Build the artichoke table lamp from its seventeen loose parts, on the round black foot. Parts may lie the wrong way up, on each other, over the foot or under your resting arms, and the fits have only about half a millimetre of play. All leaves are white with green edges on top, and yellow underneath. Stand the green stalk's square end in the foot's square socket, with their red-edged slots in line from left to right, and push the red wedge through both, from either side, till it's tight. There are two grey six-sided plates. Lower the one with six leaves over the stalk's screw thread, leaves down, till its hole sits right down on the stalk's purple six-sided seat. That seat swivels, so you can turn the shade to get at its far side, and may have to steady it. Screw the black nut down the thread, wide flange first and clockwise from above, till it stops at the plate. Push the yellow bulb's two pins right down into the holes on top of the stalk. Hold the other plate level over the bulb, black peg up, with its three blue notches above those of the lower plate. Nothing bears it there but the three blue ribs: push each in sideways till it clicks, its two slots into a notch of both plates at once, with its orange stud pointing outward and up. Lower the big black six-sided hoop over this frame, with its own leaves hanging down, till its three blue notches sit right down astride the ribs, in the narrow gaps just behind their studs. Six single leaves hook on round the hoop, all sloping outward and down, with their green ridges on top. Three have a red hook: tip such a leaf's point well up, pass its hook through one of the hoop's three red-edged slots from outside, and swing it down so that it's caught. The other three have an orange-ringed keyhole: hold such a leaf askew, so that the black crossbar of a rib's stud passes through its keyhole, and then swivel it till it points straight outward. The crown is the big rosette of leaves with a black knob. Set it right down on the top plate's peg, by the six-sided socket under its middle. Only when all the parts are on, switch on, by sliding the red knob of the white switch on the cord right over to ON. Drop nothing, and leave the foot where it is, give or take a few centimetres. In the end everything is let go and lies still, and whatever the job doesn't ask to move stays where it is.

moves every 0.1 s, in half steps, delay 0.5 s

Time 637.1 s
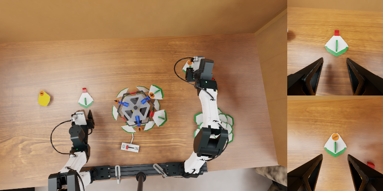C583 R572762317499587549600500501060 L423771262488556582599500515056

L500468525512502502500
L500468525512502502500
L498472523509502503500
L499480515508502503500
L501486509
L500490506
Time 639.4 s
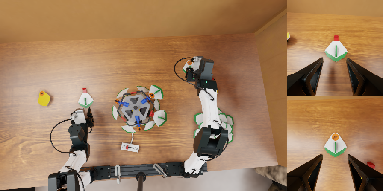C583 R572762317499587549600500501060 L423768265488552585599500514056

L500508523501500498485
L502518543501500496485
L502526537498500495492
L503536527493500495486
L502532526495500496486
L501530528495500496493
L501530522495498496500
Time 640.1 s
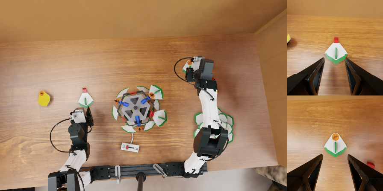C583 R572762317499587549600500501060 L423767268488549586599500514046

L501528515495498496500
L500528511495498496500
L499528508495498496500
L499526510495498496500
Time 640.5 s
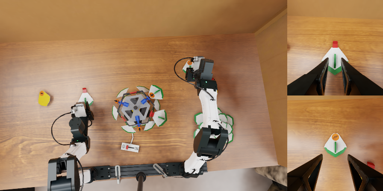C583 R572762317499587549600500501060 L423770275489549586599500513029

L499524504495498496500
L501520498495498496500
L500520494495498496500
L497520490494498498500
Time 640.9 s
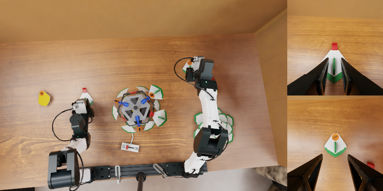C583 R572762317499587549600500501060 L423772279489549587599500512029

L493522489494498500500
L496522488494498500500
L498522489494500500500
L498524489492500499500
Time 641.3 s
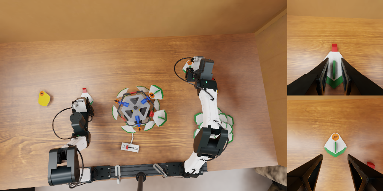C583 R572762317499587549600500501060 L423772280489549587599500512029

L500524487492500499500
L500524489492498499500
L498524487492498497500
L498524489492498497500
L498524487492498499500
L500524487492500499500
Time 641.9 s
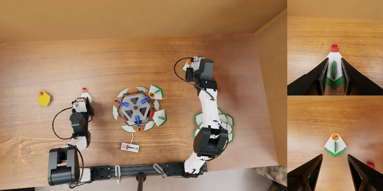C583 R572762317499587549600500501060 L423772280489548587599500512029

L498524487492500499500
L498524489492498497500
L500524487492498497500
L500524487492498497500
L498524487492498499500
L498524489492498499500
L498524489492498499500
L498524489492498497500
L498524489492498497500
L500524487492498497500
L500524487492498499500
L500524487492500499500
L498524489492498499500
L498524489492498497500
L498524487492498497500
L498524487492498497500
L499532485490498499500
L500538483488498498500
L500544481486498497500
L499544478486498497500
L498538480488498498500
L500534483488498498500
L500518489494498498500
L498504493498498499500
L498504493
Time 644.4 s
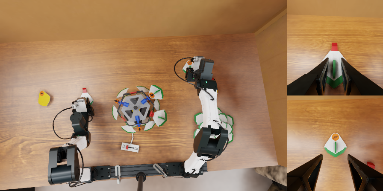C583 R572762317499587549600500501060 L423774280489550586599500512029

L498504493
L498504493
L498504493
L498504493
L498504493
L498504493
L498504493
L498506493
L500506494
L500506494
L500506494
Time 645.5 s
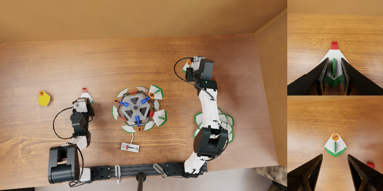C583 R572762317499587549600500501060 L423774280489550586599500512029

L500506494
L500506494
L500506494
L500506494
L500506494
L499504496
L499504497
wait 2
L501502498500500500472
L501502498500500500472
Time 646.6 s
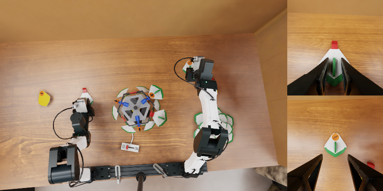C583 R572762317499587549600500501060 L423775279489551585599500512029

L500502500500500500492
hold
hold
hold
L499492497
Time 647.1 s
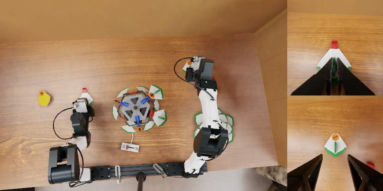C583 R572762317499587550600500501060 L423775279489551585599500512005

L499482497
L506448487495506502496
L513420481494510504496
L533398465489528509496
L554396453481544512496
L570390450478556516496
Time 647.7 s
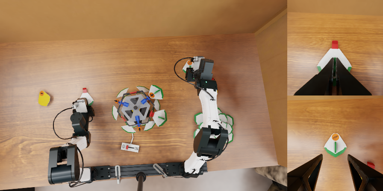C583 R572762317499587550600500501060 L423774279489552585599500512005

L576378459482562515496
L578378457482566515496
L580384452480568514496
L581386450480568514496
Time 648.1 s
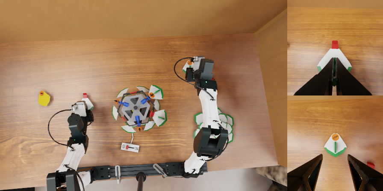C583 R572762317499587550600500501060 L426767266495568573600502505005

L579388449481566512496
L578390447480564510496
L577394444478564509496
L577402450476560509496
